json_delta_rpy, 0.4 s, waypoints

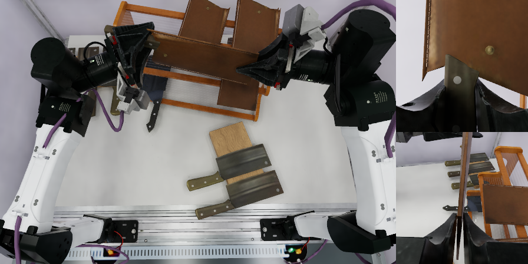R 340 -85 448, 25 96 -10, 97 -24 6, 10. L 411 104 453, 37 -93 7, -2 -8 -100, 30. Camera 56 15 885, 31 -2 -95, -1 -100 1

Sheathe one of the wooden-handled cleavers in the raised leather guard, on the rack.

{"right": {"position": {"x": -1.5, "y": -0.2, "z": 4.0}, "rotation": {"roll": 0.1, "pitch": -0.5, "yaw": 0.5}, "grip": 0.60}, "left": {"position": {"x": -4.4, "y": -2.4, "z": 2.0}, "rotation": {"roll": 0.1, "pitch": -0.7, "yaw": -1.4}, "grip": 0.00}}
